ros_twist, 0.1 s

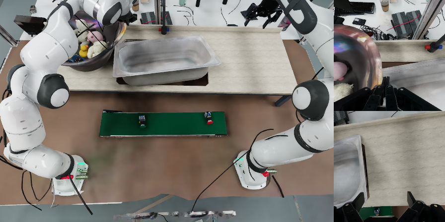R 579 -473 499, 8 9 -99, -11 -99 -10, 88. L 728 174 402, 46 2 -89, -5 -100 -4, 2. Camera -158 -7 1126, 42 -3 -91, -3 -100 2

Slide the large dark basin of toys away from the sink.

right_twist: {linear: {x: 0.000, y: 0.000, z: 0.000}, angular: {x: 0.00, y: 0.00, z: 0.00}}
right_gripper: {position: 0.088}
left_twist: {linear: {x: 0.021, y: -0.029, z: 0.004}, angular: {x: 0.00, y: 0.00, z: 0.00}}
left_gripper: {position: 0.000}
